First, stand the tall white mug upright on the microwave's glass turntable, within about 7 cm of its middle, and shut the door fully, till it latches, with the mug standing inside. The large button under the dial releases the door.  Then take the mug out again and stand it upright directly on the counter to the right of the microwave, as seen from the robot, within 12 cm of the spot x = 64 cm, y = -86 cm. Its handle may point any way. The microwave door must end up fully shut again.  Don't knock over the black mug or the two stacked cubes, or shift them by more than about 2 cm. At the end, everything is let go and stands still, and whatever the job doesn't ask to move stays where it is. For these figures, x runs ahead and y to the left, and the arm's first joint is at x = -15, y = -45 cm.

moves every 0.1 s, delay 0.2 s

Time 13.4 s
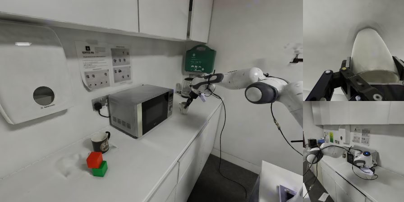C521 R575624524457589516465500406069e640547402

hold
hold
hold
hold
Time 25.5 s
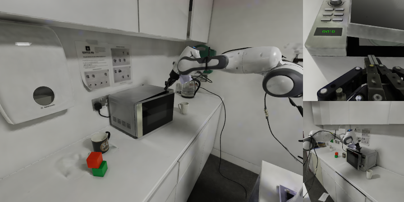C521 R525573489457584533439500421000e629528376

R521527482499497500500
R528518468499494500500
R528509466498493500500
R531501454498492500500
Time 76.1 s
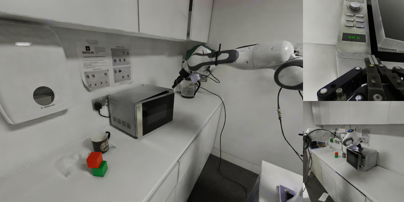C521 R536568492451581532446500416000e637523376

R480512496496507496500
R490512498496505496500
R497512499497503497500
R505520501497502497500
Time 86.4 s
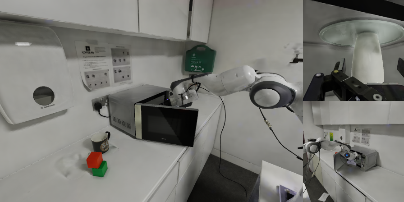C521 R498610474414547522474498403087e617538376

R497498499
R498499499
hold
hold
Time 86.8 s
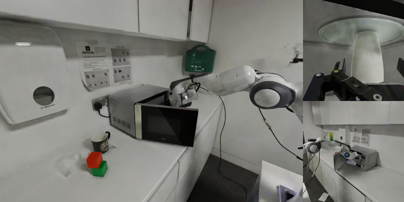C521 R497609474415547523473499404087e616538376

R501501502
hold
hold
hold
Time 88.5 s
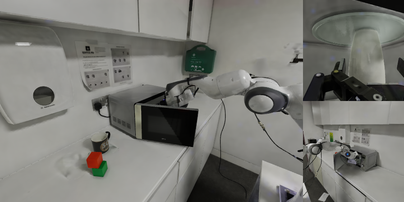C521 R490611475415548522474498403087e612544377

R490501507
R491500506
R491500507
R490500507
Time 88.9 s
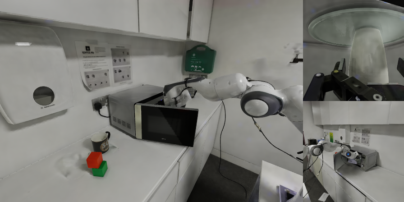C521 R487612476415548522474498403087e610548378

R493500506
R495500505
R498500504
R500500504
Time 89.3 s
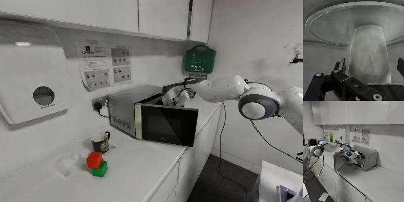C521 R485612476415548522474498403087e609550378

R501500504
R501500504
R501500503
R501500502
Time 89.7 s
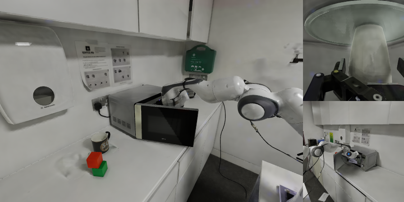C521 R485612477415548522474499403087e609551378

hold
hold
hold
R500500500500500501460
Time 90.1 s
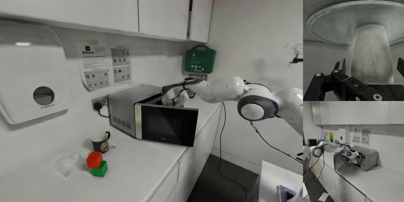C521 R485612477415548523473499404087e609551378

R500500500500500501460
R500500500500500501460
R500499500500500501460
R500499500500500501460
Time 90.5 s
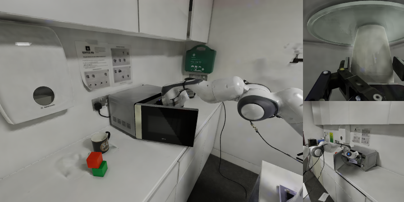C521 R485612477415548523473499404067e609551378

R500499500500500501460
R500499500500500501460
hold
hold
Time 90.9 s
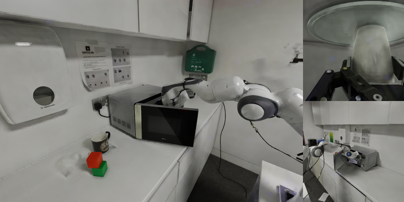C521 R485612477415547523473499404067e609551378

hold
hold
hold
hold
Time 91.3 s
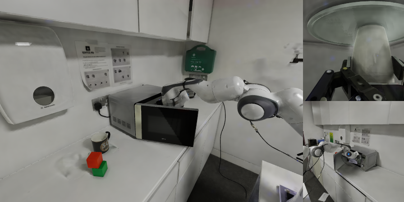C521 R485612477415547523473498404067e609551379

hold
hold
R506494498
R513488496
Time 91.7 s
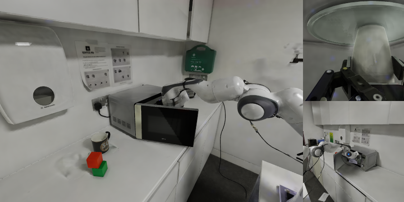C521 R485612477415547523473499404067e609551379

R528487492
R541486486
R541486484
R546487480
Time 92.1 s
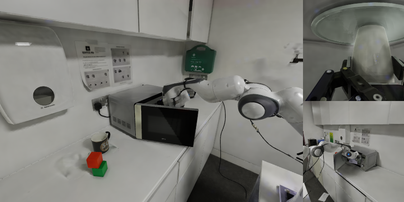C521 R488611478415546524472500404067e611548378

R550488476
R552490474
R556490474498498499490
R558489474498498499490
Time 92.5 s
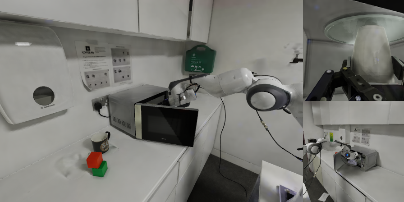C521 R500609477415546526471501404067e617539377

R559489474497497500490
R546490477497497501490
R546491482497497501490
R547492488498498502490
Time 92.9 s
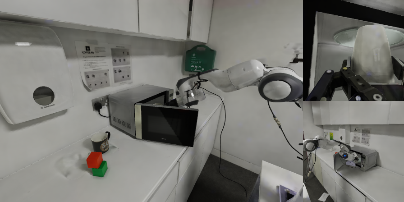C521 R513609475416548526470501404067e624530374

R552493493498498502490
R542492493498498502490
R542492499498498502490
R543493503
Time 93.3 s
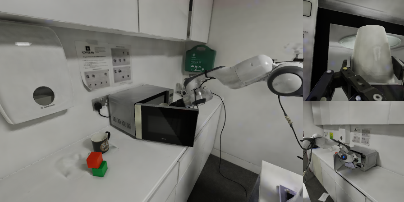C521 R525609475416548526470501404067e630525373

R546494507498499502490
R538495504
R538495506
R538495508498499501490
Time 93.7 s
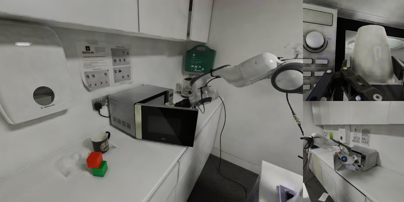C521 R536609480416547528469500405067e634523373

R542496512
R534496507
R534497510
R534499512498498500490
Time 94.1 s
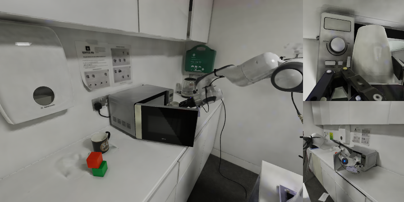C521 R545609486417547529467500406067e637522375

R537501518
R530501512
R528504517498499500490
R526505523498500500490
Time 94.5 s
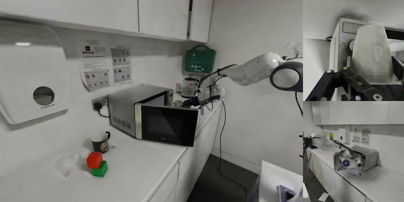C521 R554609493417546530466501406067e639523377

R527507530498500500490
R520505524
R518506529498500500490
R517507533
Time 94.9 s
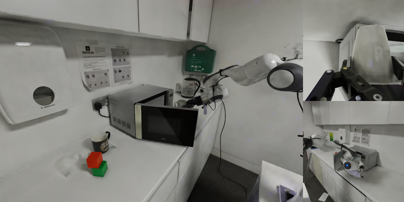C521 R562611500417546532464501407067e640524381

R518508538497501500490
R514506530496500500490
R513508533496501500490
R511508536496501500490
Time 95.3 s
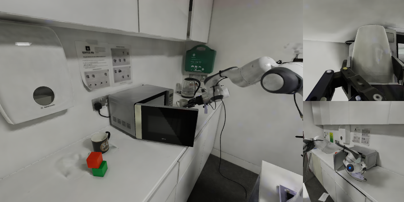C521 R567613510418546535462502408067e640529386

R512508542496502500490
R509507532495501500490
R509508535495501500490
R509509536495501500490
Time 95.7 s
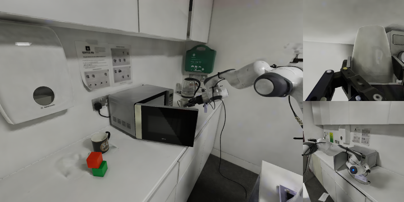C521 R571615520419545538458502409067e639535392

R510508538496501500490
R508507532496500500490
R506511526496500500490
R503513521496499499490
